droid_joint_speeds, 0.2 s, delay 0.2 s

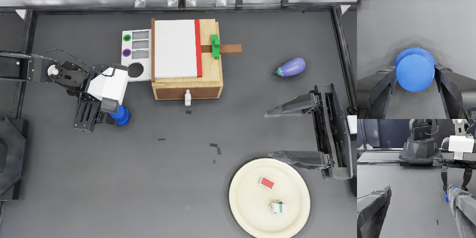R joints 0 -28 74 0 -45 1, 0 -139 236, 0 100 0, 100 0 -1, 59. L joints 29 1 50 -39 26 75, 107 160 36, -9 -41 -91, -98 20 0, 39. Camera -116 8 679, 30 1 -95, -1 -100 -1

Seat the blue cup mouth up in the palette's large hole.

[0.13, 0.63, -0.33, -0.02, -0.40, 0.01, 0.03, -0.15, -0.47, 0.01, 0.56, 0.13, -0.45, 0.45]
